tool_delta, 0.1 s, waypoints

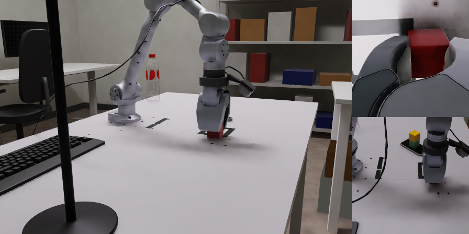R 113 274 999, 1 100 0, -42 0 -91, 43. Camera 304, 0 23 97, 100 1 0

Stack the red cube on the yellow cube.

R500500480500500499457
